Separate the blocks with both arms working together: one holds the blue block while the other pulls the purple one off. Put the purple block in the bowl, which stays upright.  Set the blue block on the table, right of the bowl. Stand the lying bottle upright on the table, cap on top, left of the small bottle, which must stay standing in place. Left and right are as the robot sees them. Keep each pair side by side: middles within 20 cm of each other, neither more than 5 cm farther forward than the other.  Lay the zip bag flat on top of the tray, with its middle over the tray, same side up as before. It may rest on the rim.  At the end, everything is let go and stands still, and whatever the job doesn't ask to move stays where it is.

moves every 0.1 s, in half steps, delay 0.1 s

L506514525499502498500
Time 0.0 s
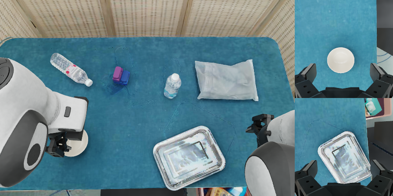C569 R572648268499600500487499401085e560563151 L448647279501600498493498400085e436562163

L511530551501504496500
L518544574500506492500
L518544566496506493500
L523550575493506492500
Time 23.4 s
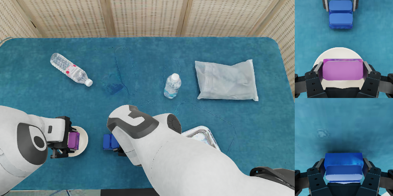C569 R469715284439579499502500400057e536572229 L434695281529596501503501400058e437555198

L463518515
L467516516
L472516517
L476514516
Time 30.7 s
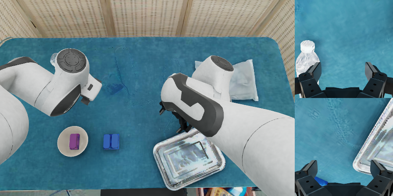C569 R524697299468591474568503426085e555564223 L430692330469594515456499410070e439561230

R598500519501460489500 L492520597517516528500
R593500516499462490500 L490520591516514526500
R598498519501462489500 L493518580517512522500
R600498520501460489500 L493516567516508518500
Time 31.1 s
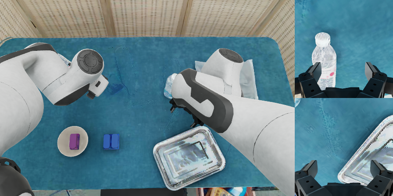C569 R538696303476593474581504442085e557565225 L430695342458587525446498416070e441566239

R593498518501464489500 L492512555513506515500
R596498519501462489500 L491508547512504511500
R600500520501462489500 L490506543511504509500
R595500517501464489500 L491504538511502509500
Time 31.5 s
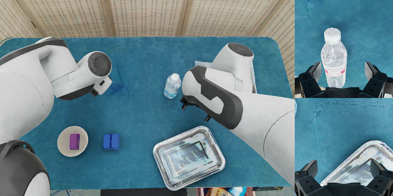C569 R550696307484595475590504458085e559565226 L430697348454583530442498418070e442569244

R600500520501462489500 L491502534512502507500
R603500521503462491500 L493502531512502507500
R596500521503464491500 L492502528510502505500
R599502524505464490500 L492500523509500503500
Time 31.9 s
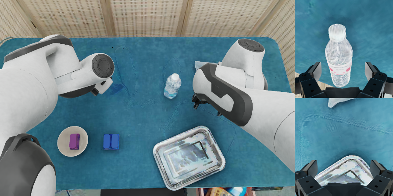C569 R561696310490597476596503472085e561566228 L430698351452581533440498420070e443570246

R602504528508462491500 L492500521509498503500
R595504525506464492500 L493498519509498502500
R598506527506462492500 L493496517507498502500
R602506528508462491500 L492496515507498502500
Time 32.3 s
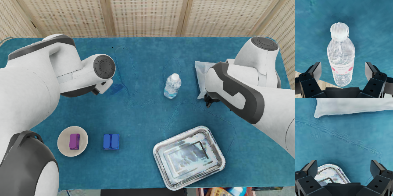C569 R574696314495598480599503490085e564566229 L430699352451580535439498420070e444571247

R595506525508464491500 L491496513507498502500
R598506527506464494500 L491496511507498502500
R602506528506462494500 L493496511506496500500
R595506525506464494500 L493494511506496500500
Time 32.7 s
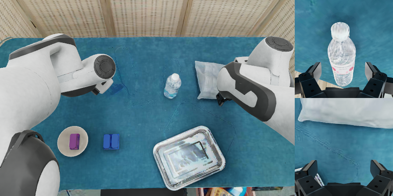C569 R588696319499599486599503511085e567568230 L430699353451580535439498421070e444571248

R600508526507462496500 L493494511506496500500
R600510528507462496500 L493494511506496500500
R594510526505464496500 L493496511506496500500
R594510528505464496500 L493496511506496500500
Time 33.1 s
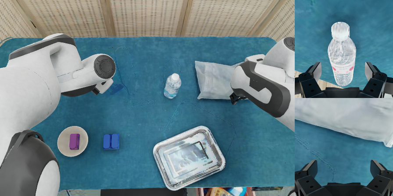C569 R602697322500600492596502529085e571569232 L430699353451580535439498421070e444571248

R588512530506464498500 L492496509506498500500
R582512529506466498500 L494496508
R559510522504476499500 L494498506
R548510521502480501500 L494498506
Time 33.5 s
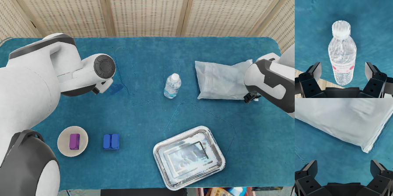C569 R614698325502600496590500544085e575571235 L430698353451580536440499420070e444571248

R539510519502482501500 L494498506
R535508521502482501500 L495498506
R532508517502486501500 L495498506
R529508514501488502500 L495498506
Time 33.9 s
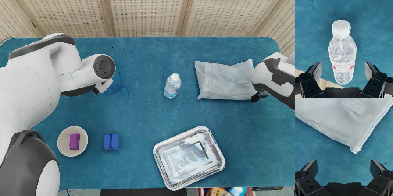C569 R618698327501600498586500551085e578573236 L429698353451579536440499420070e444571248

R525508513501490502500 L497498505
R523508514501490502500 L499500502
R522508512501492502500 L499500502
R522508512501492502500
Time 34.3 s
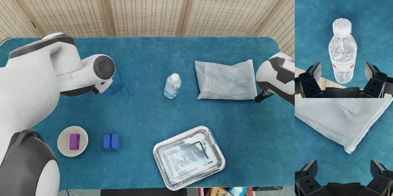C569 R622699328501600499583500556085e579574237 L429698354451579537440500420070e444571248

R518506511501494502500
R513504509
R507504508
R504504507
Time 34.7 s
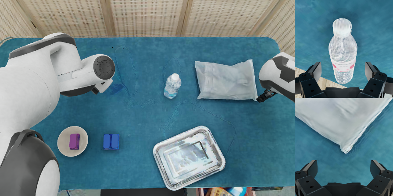C569 R624699329500600500581500558085e581575237 L429698354451579537440500420070e444571248

R504504505
R504504505
R505504503
R506504505
R506502505
R506502505
R503502503
R503504503
R503504503
R505504503
R505504503 L487524512500498500515
R505504503 L472546523500498500515
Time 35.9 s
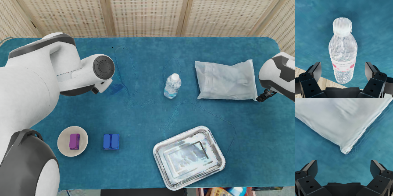C569 R624699329500600500581500558085e581575237 L429698354451579537440500420073e443572249

R505504503 L463558530500498500512
R505502503 L461564531
R505502503 L467558529
R503502503 L475546526
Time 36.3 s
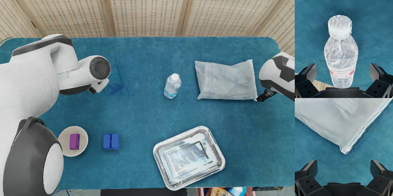C569 R624700329500600500581500558085e581575238 L424705357451579536441500419085e442576253

L480534525
L486526523
L487518521
L489516518
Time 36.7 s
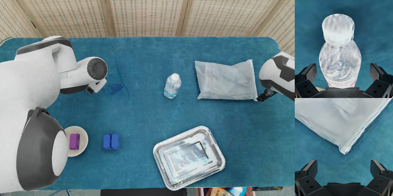C569 R624700330500600500581500558085e581575238 L421712359451579536441500419085e442581258

L490514516
L489514514
L489514514
L491508511
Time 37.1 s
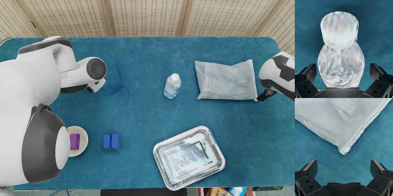C569 R624700330500600500581500558085e581576238 L419714361451579536441500419085e441583260

L494504508
R499498496 L496500507
L499498504
L499496504
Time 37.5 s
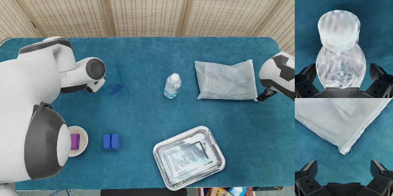C569 R624700330500600500581500558085e581576238 L418715361451579536441500419085e441584261

L499496504
L499496504
L499496504
L499496504
L499496502
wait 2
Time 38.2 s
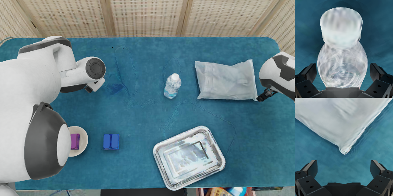C569 R624700330500600500581500558085e581576238 L418715362451579537441500419085e441584261

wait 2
L502500499500500500460
L502500499500500500460
L502500499498500501460
L500500500498500501460
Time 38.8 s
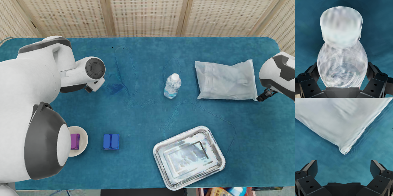C569 R624700330500600500581500558085e581576238 L418715362451579537441500419067e441584261

L500500500498500501460
L501500498498500501460
L501502498498500501460
L501500498498500501460
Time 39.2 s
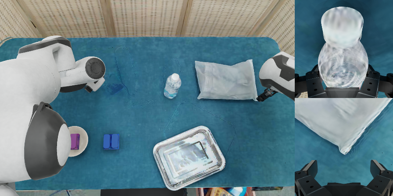C569 R624700330500600500581500558085e581576238 L418715362451579537441501419056e441584261

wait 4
L501460498
L501420498
L524404489488500489490
L546400478480502475490
L564412458469504466490
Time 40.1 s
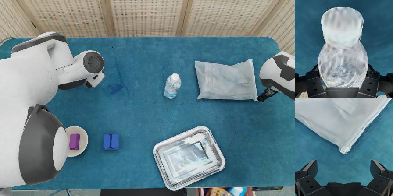C569 R624700330500600500581500558085e581576238 L421706365455582535441502419056e440580258

L572428443464506463490
L550452443471506473490
L557462441471508473490
L567466440467508468490
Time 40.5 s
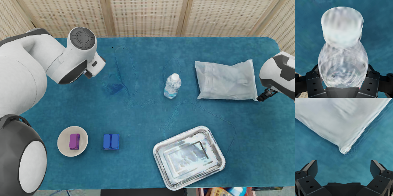C569 R624700330500600500581500558085e581576238 L431698362471592525440503420056e436575252

L557474445472506475490
L562468448471508473490
L570464449470508469490
L556468458474508475490
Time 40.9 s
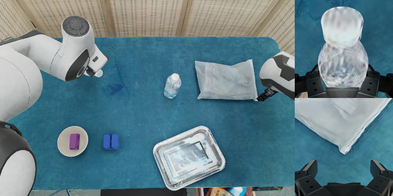C569 R624700330500600500581500558085e581576238 L439696358483598515440502420056e434573250

L564466462472508471490
L573466459469510468490
L560472465475508472490
L569470465472510471490
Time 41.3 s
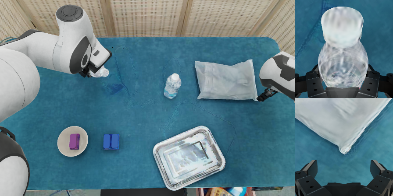C569 R624700330500600500581500558085e581576238 L450692353500600502438501421056e433573249

L579472464469510466490
L566478470474510470490
L575480471471510467490
L582482469468510462490
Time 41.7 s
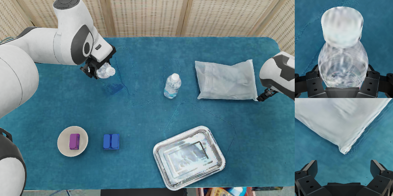C569 R624700330500600500581500558085e581576238 L457689349511599491437500422056e432573249

L569486473474508468490
L578484474473508464490
L585482470469510461490
L572482474473510466490
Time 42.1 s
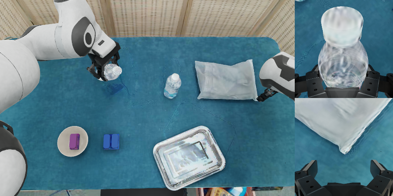C569 R624700330500600500581501558085e581576238 L467687346524595479436499423056e431576253

L578480474473510464490
L587478471469510459490
L572480476475508466490
L573482478474508464490
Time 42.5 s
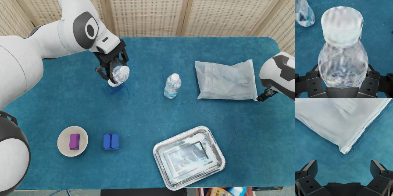C569 R624700330500600500581501558085e581576238 L479686342538586465435498424056e430581257

L568482477475508466490
L568478475473508466490
L553478482481508472490
L550480485482508474490
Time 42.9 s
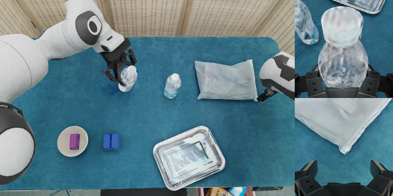C569 R624700330500600500581501558085e581576238 L486686340546578457434498425056e429585261

L545478484484508476490
L543478483484508476490
L539478484487508477490
L537478485487506479490
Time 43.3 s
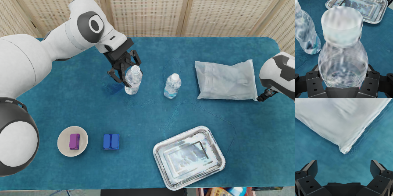C569 R624700330500600500581501558085e581575238 L490687338550572452433498426056e428590264

L535478485488506481490
L533476486488506481490
L533476486490508480490
L529476487490506482490
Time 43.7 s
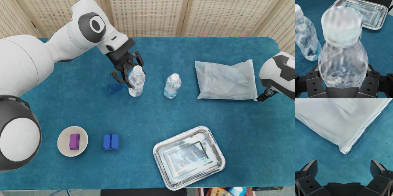C569 R624700330500600500581501558085e581575238 L493687337554567449433498426056e428592266

L524476489493506485490
L518476490496506487490
L516476491497506489490
L515474489497506489490
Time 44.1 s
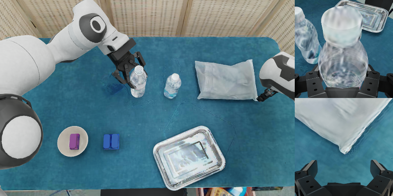C569 R624700330500600500581501558085e581575238 L495687337555565448433498426056e428594267

L515474489497506489490
L515474489497506489490
L515476489497506489490
L515476489497506489490
L512480490497506490490
L508484493498504492490
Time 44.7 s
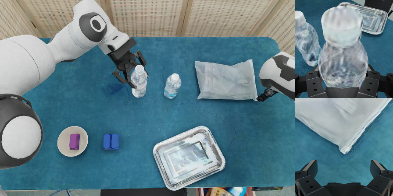C569 R624700330500600500581501558085e581575238 L496686337556564447432499427056e428594267

L508484493498504492490
L508486493498504492490
L508486493498504492490
L508486493498504492490
L508486493498504492490
L508486491498504494490
L506488494498504494490
